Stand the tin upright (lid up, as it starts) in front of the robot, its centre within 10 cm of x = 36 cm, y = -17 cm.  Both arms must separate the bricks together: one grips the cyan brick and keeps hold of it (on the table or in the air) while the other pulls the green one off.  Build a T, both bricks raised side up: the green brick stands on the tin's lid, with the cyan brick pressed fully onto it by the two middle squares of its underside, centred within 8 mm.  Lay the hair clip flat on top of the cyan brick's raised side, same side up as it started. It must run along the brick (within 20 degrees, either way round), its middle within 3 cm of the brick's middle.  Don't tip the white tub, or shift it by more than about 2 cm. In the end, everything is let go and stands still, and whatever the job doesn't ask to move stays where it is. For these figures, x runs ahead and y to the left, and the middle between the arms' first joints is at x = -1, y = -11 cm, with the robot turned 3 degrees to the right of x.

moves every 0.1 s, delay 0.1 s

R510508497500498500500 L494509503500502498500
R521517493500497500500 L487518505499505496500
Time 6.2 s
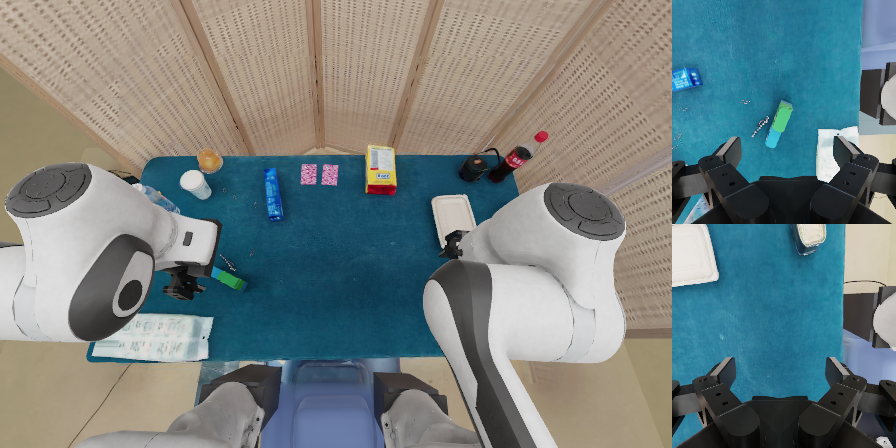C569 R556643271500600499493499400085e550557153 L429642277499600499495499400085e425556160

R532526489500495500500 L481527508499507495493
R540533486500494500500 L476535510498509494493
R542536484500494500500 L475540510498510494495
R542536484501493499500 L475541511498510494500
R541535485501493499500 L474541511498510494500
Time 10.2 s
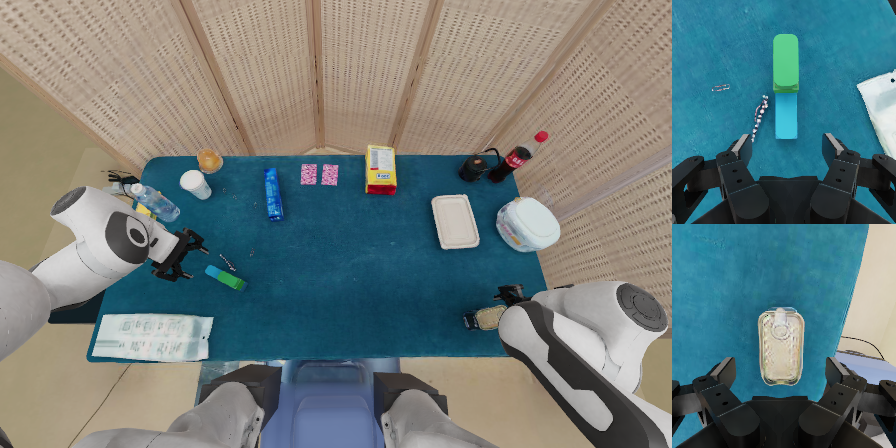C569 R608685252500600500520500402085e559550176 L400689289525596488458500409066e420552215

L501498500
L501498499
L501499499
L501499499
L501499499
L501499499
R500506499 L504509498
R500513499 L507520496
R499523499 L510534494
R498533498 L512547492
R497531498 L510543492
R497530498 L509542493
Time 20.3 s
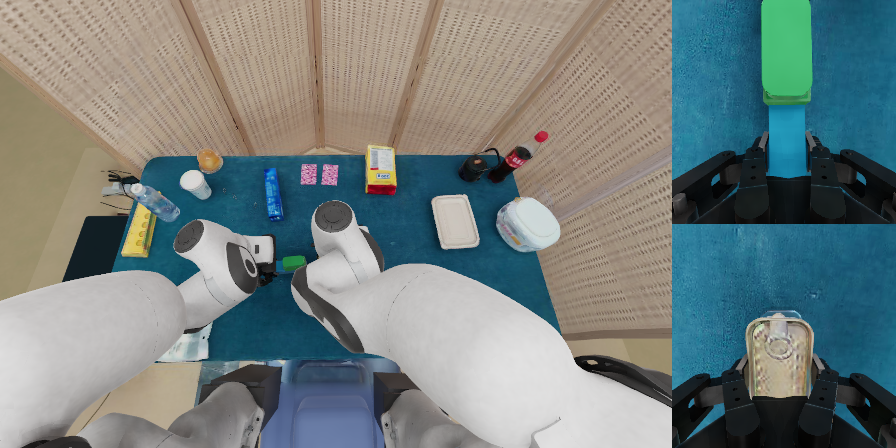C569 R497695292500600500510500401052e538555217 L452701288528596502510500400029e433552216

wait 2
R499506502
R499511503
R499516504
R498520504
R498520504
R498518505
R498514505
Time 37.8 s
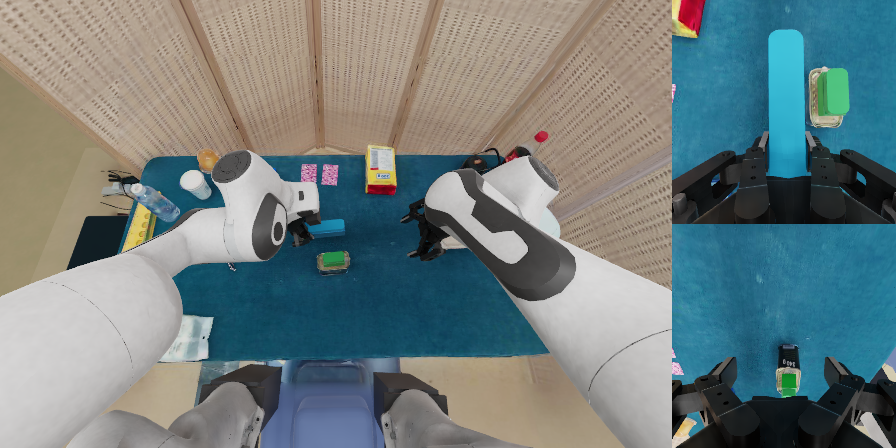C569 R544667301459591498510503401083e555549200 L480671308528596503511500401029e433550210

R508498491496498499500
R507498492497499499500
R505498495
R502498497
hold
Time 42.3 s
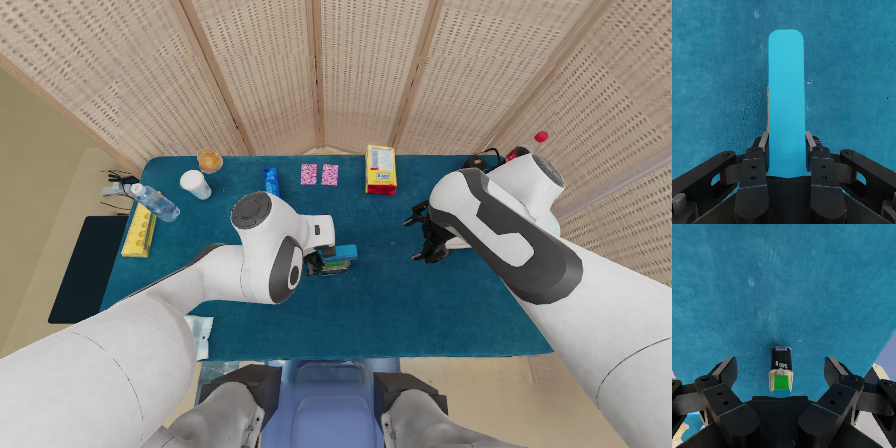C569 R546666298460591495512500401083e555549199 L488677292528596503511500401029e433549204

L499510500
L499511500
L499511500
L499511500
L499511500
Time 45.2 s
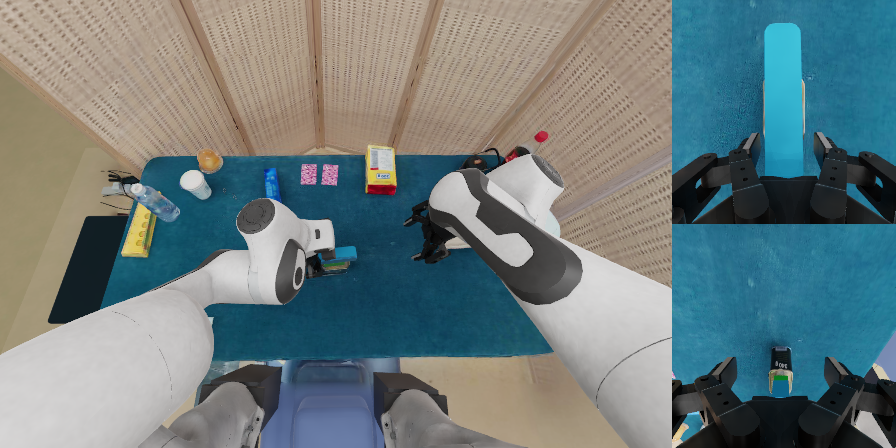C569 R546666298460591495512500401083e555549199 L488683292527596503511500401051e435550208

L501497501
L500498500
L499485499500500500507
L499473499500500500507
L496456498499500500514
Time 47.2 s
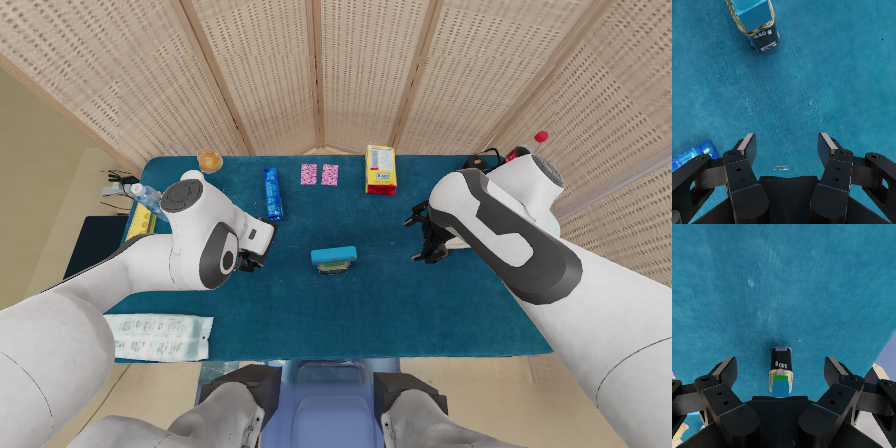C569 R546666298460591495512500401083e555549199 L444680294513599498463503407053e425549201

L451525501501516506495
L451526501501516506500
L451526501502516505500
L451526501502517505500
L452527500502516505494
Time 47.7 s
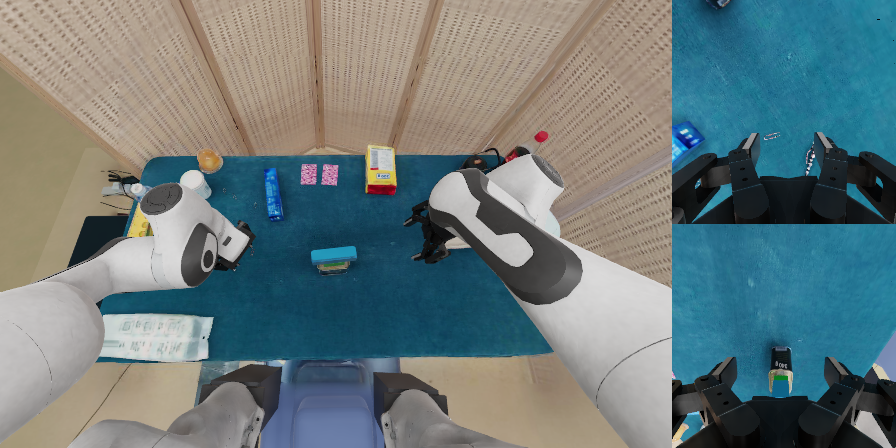C569 R546666298460591495512500401083e555549199 L429686295507600499447502415051e424549205

L456526500501515505494
L462524499501513504495
L468522500501511504500
L476518500501509503500
L483518500500507502500
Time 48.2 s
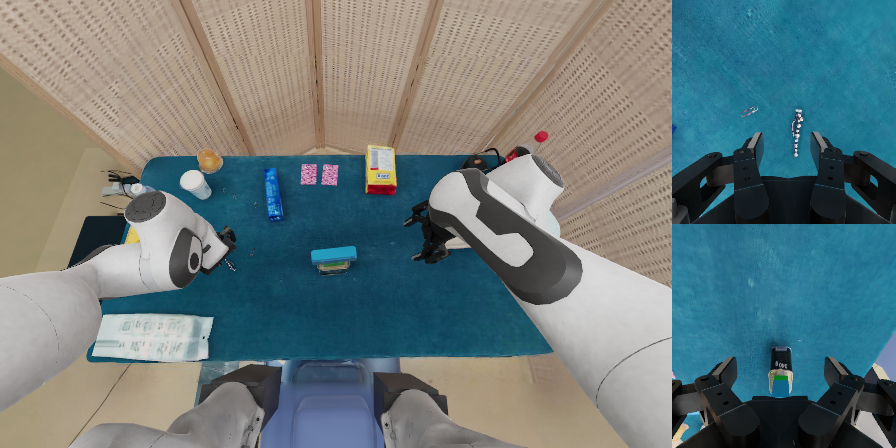C569 R546666298460591495512500401083e555549199 L415693296502600500435501424045e424550212

L488518499500505502500
L490518500500503501500
L491518500
L491517500500502501500
L492517500
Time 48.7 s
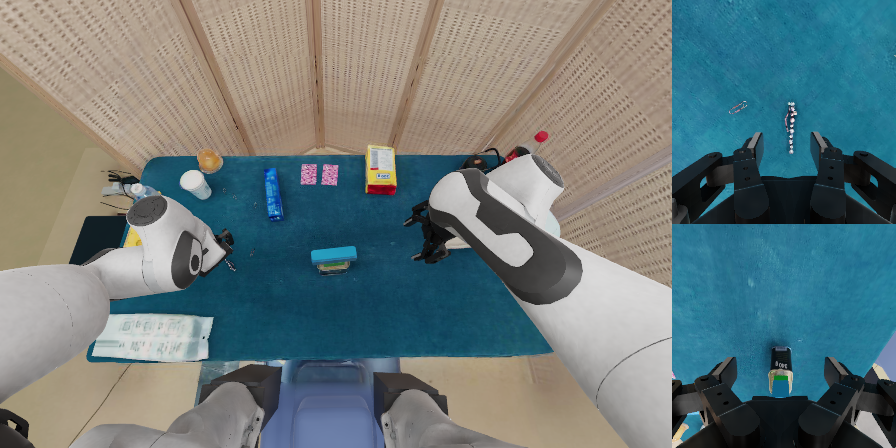C569 R546666298460591495512500401083e555549199 L413696295500600500432500426045e424551215

L492516500
L493514500
L495511500
L496509501
L497507501
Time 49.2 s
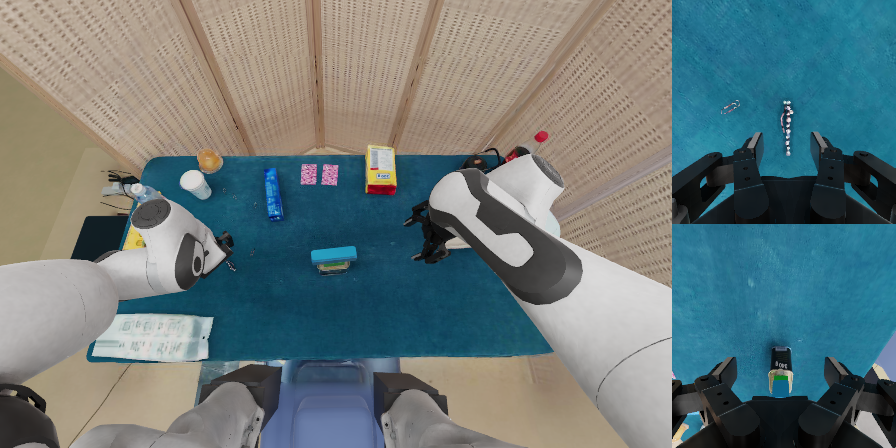C569 R546666298460591495512500401083e555549199 L412699295499600499431499427045e425552218

L497506501
L497506501
L497506501
L498505501
L500503501
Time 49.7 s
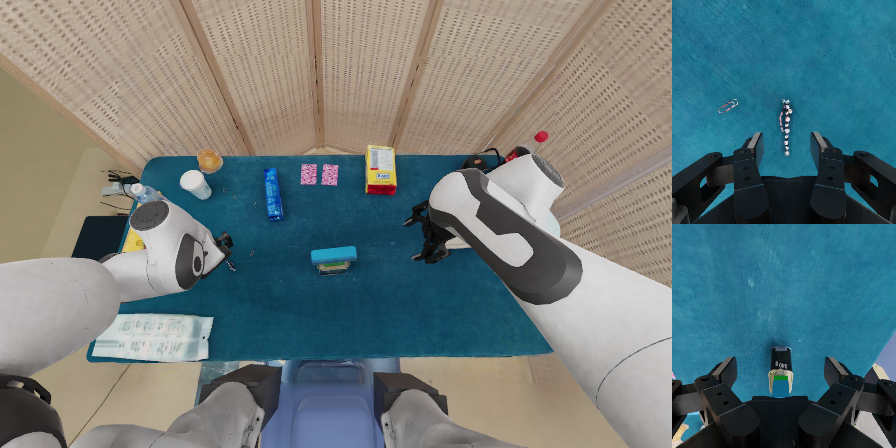C569 R546666298460591495512500401083e555549199 L411701295500600500432500427045e425553219

L501501502
L502499502
L502498501
hold
hold
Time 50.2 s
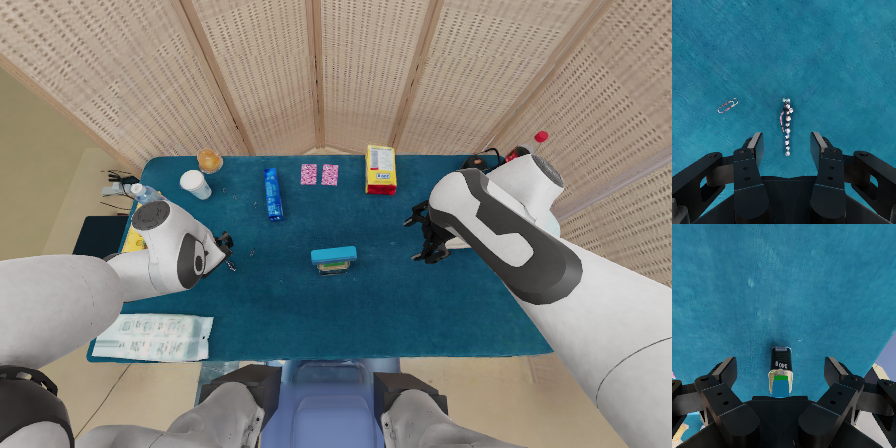C569 R546666298460591495512500401083e555549199 L411701296500600500431500427045e425553221

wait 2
L501510498
L503520497
L504531496
L504538494
L502535494
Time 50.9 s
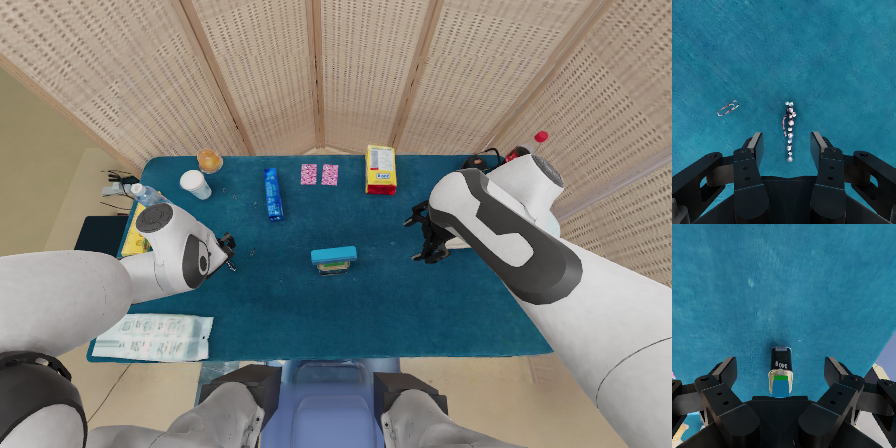C569 R546666298460591495512500401083e555549199 L412706295501600500432501426045e426555224

L500528495
L499518498
L498510500
L498505502
L498503503
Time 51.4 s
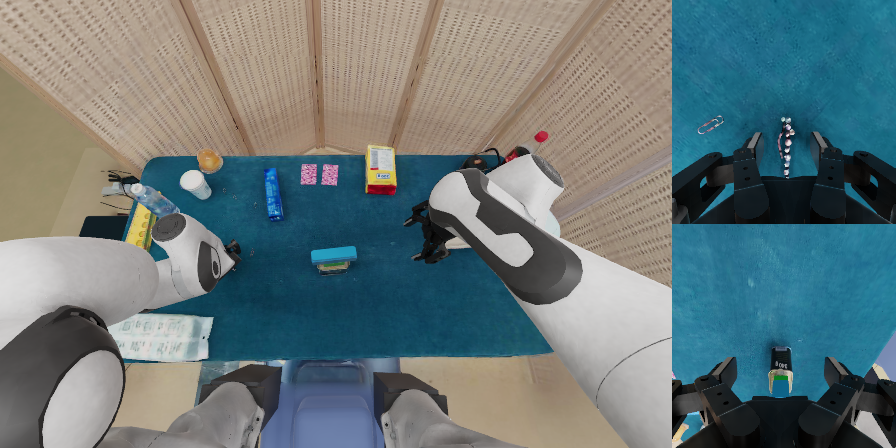C569 R546666298460591495512500401083e555549199 L413713294500600499432500427045e427558232

L499502503
L499502503
L499502502501501500460
L499502502501501500460
L499502501500501500460
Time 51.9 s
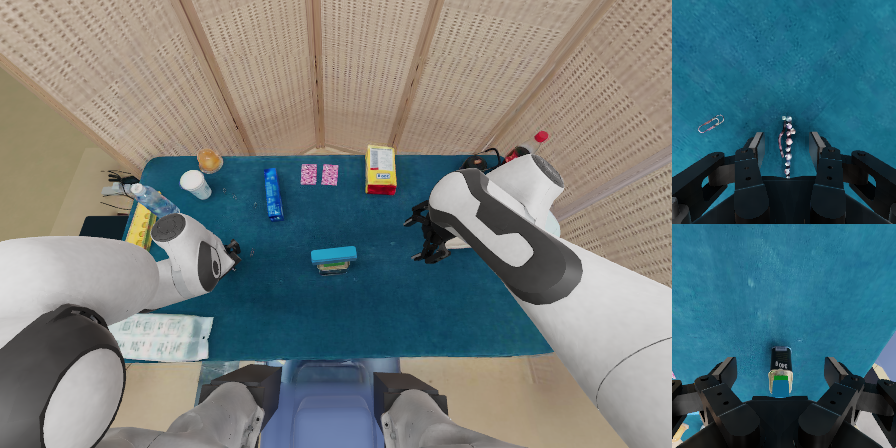C569 R546666298460591495512500401083e555549199 L413713294500600500432500427029e427558232

L499502501500501500466
L500501501500500500475
L500500501500500500484
L500500500500500500489
L500500500500500500489
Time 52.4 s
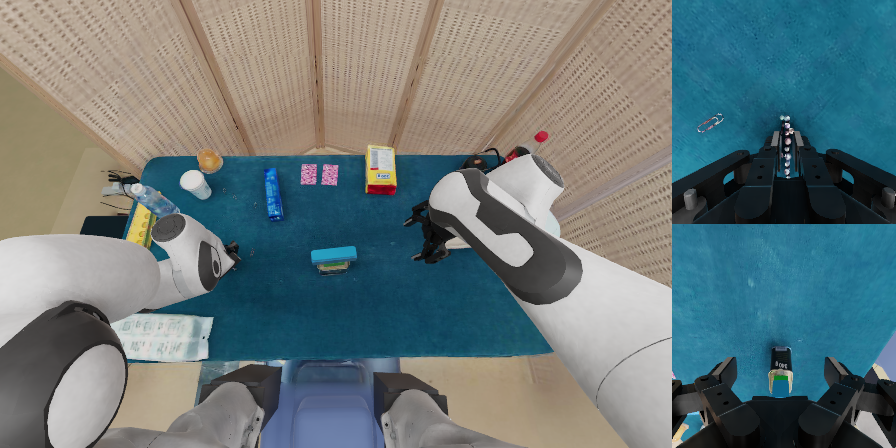C569 R546666298460591495512500401083e555549199 L412714294500600500431500427011e427558231

L500500500500500500489
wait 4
L501489500
L501478500
L513467503500496500490
L526457504499492500490
L539455505499488500490
L546456505499486500490
L547461503499486500490
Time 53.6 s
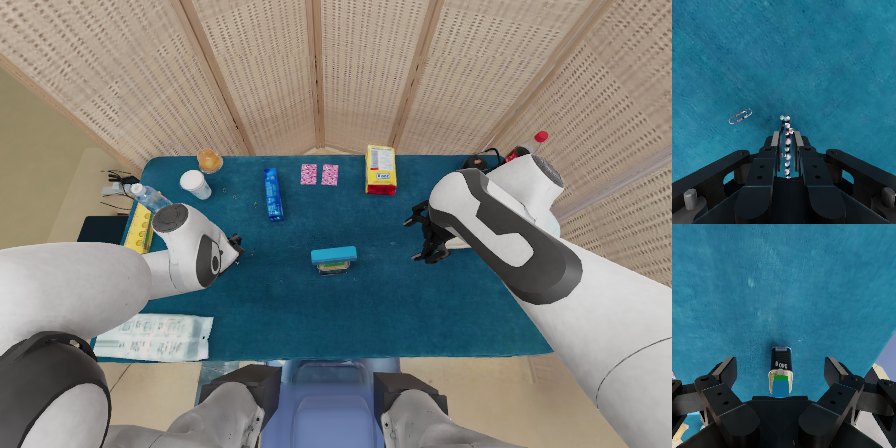C569 R546666298460591495512500401083e555549199 L420704299500600501437501422011e428555225

L533471499498489500490
L531473498498488501490
L532473499498487501490
L537471501498486501490
L531475500498489501490
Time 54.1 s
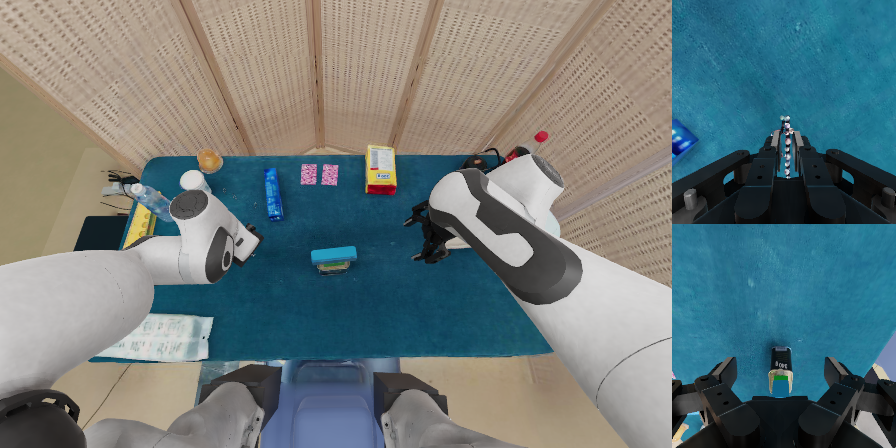C569 R546666298460591495512500401083e555549199 L435695302501600501450502414011e430552218

L532473501498489501490
L533472501498488502490
L536470502498486502490
L529474500498489502490
L530473500498489502490
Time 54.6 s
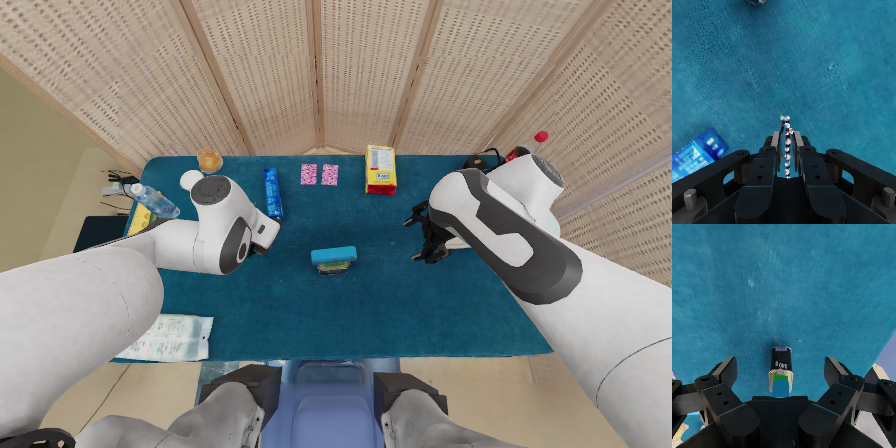C569 R546666298460591495512500401083e555549199 L448688305502600501461502408011e431552216

L530472500498487502490
L534470502498486502490
L526474500499489503490
L535469500499486503490
L543464500499483503490
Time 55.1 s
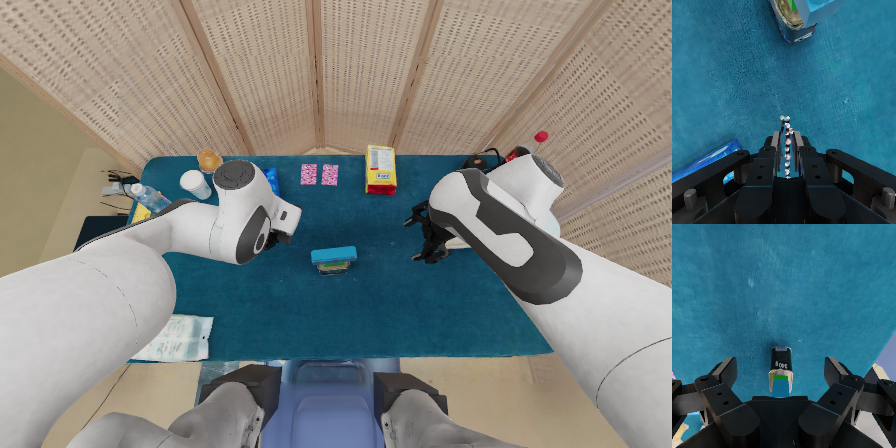C569 R546666298460591495512500401083e555549199 L459681308503600501472502404011e433551214

L554457497498479503490
L560453494499478503490
L553457485499480503490
L543462478499482503490
L532467472499484504490
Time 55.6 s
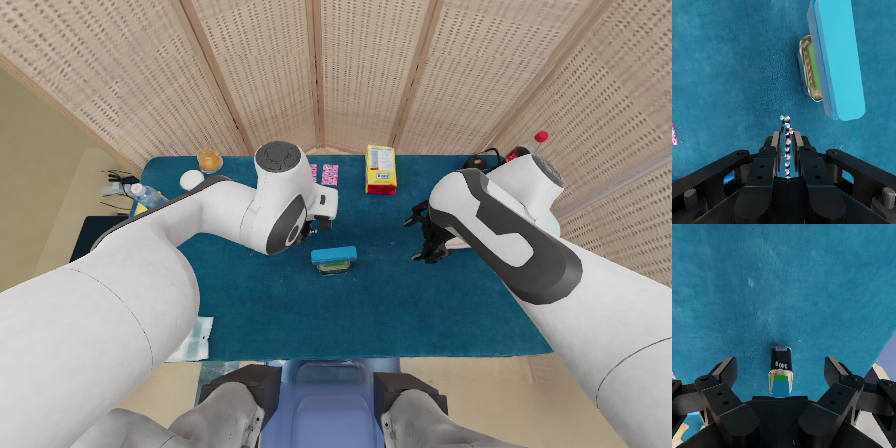C569 R546666298460591495512500401083e555549199 L482669307504600501493501400011e435551211

L516475477499488504490
L515480474499489504490
L514483472500490504490
L516486471500490504490
L515487471500491504490
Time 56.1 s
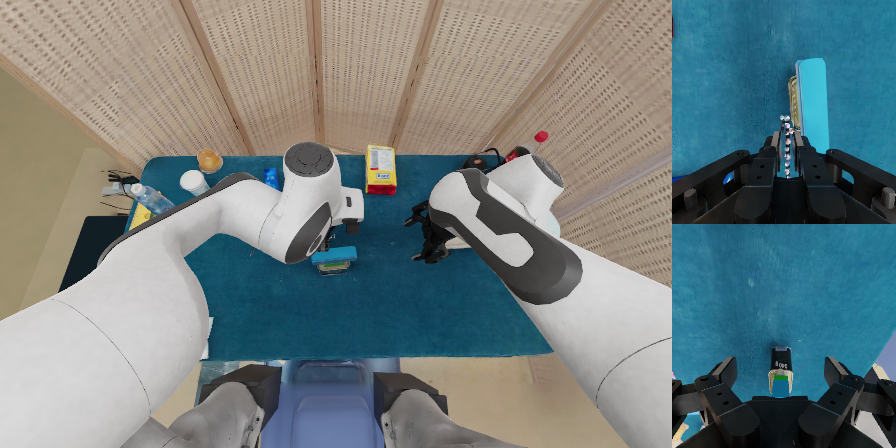C569 R546666298460591495512500401083e555549199 L493664300503600500505500400011e436550208

L507488475500492504490
L502494482500494504490
L499498487500495503490
L498502489500496503490
L498504490500497503490
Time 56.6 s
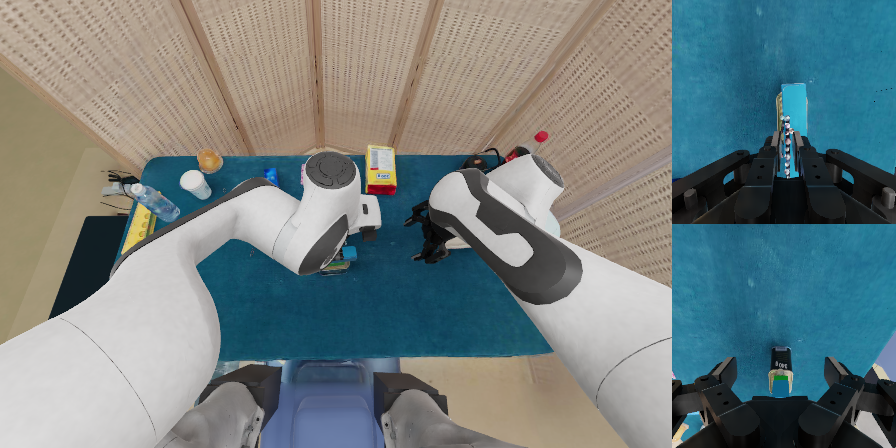C569 R546666298460591495512500401083e555549199 L498663296503600499509499400011e436550207

L500506491500497503490
L501507492501497503490
L502507493501497503490
L502506495501497503490
L500504496501497503490
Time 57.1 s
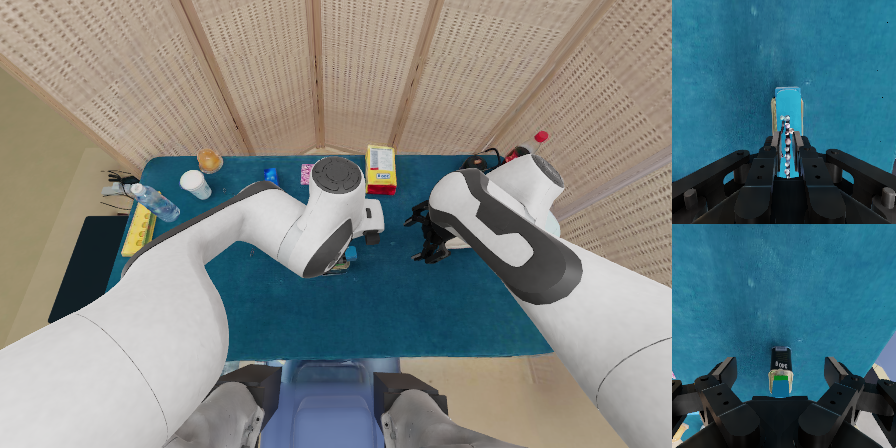C569 R546666298460591495512500401083e555549199 L500666294502600498509498400011e437550207

L499502497502497502490
L498499498502497502490
L497498498502497502490
L496498498502497502490
L496498498502497502490
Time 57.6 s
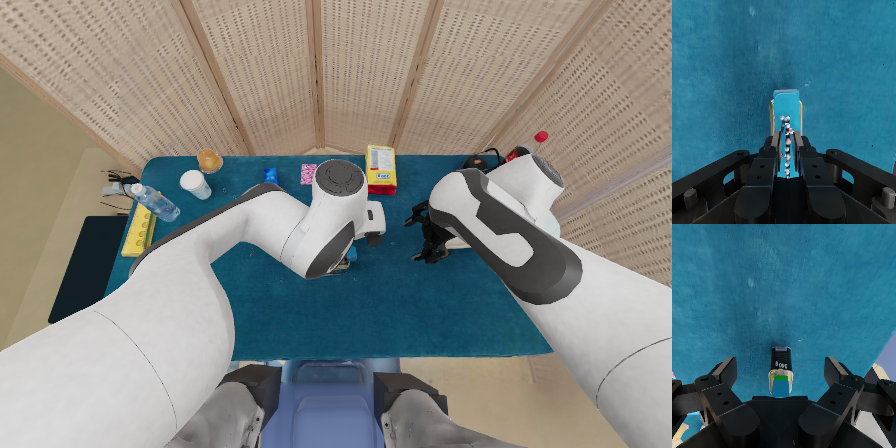C569 R546666298460591495512500401083e555549199 L501667294502600498510498401011e438550208

L496498498502498502490
L496498498502498502490
L495498498
L495498498
L496498498
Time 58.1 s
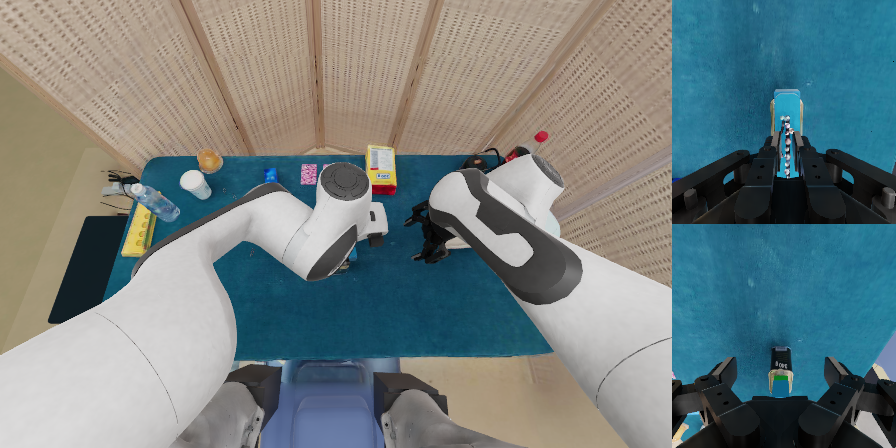C569 R546666298460591495512500401083e555549199 L500667294500600500512500401011e438550208

L497498498
L499498499
hold
hold
hold
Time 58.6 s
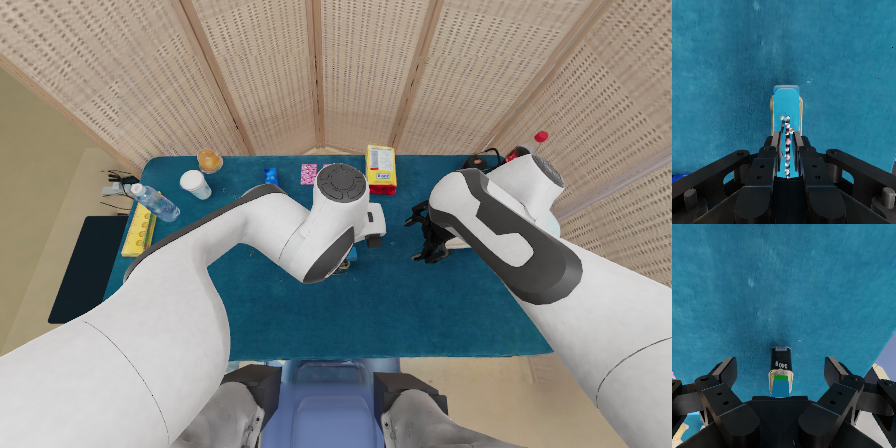C569 R546666298460591495512500401083e555549199 L500666293500600500512500401011e437550207

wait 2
L501508501499501500490
L501514501499502500490
L502517502
L502519502
L503516503
L503513503
